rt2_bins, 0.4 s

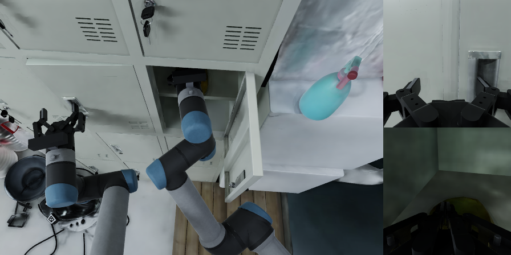R 858 201 480, 93 20 -31, 21 -98 0, 1. L 684 584 463, 95 32 1, 32 -95 0, 85. Camera 349 140 1120, 41 3 -91, 7 -100 0

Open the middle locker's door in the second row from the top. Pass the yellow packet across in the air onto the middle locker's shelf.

0 128 128 128 128 128 128 254 103 122 128 128 129 148 0
